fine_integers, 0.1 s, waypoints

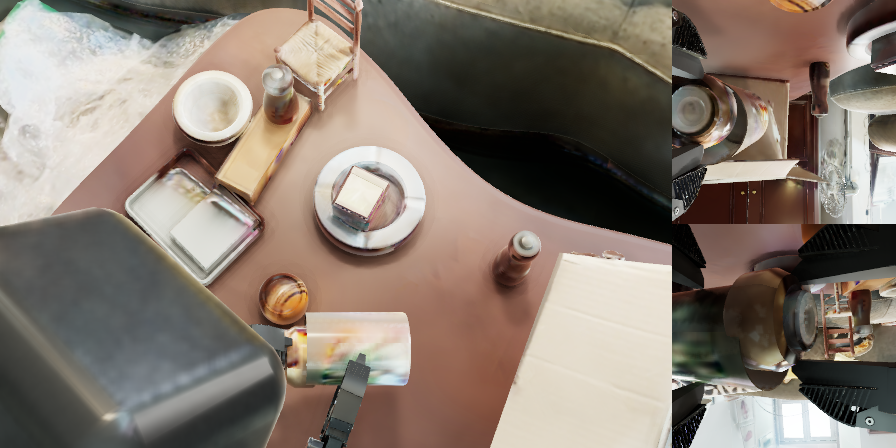R 265 -55 138, 98 18 -4, 5 -7 100, 81. L 232 27 135, 50 -86 -8, 4 -7 100, 58. Camera 86 -119 1135, 30 16 -94, 48 -88 0
26532,-5451,13811,12075,13352,13714,8071,23224,2680,13509,16115,4284,3981,5814

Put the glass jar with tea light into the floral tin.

26552,-5451,13837,12022,13329,13739,6502,23224,2680,13309,16245,4221,3923,6796
